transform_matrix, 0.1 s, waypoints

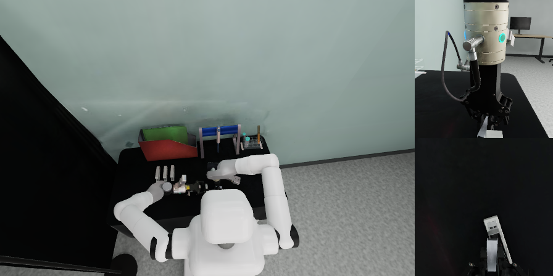R 388 -37 60, -2 -12 -99, -96 29 -1, 12. L 378 50 88, 7 -98 -18, -100 -7 0, 32. Camera -119 52 1247, 62 -3 -79, -7 -100 -2
right matrix: -0.290 -0.957 -0.024 0.388 -0.949 0.291 -0.124 -0.037 0.126 -0.014 -0.992 0.060; gripper: 0.012
left matrix: 0.013 -0.998 0.067 0.378 -0.176 -0.069 -0.982 0.050 0.984 0.001 -0.176 0.088; gripper: 0.032

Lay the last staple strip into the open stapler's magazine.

right matrix: -0.012 -1.000 0.002 0.387 -0.990 0.012 -0.144 -0.022 0.144 -0.003 -0.990 0.062; gripper: 0.007
left matrix: 0.013 -0.998 0.069 0.378 -0.187 -0.070 -0.980 0.050 0.982 0.000 -0.188 0.089; gripper: 0.033
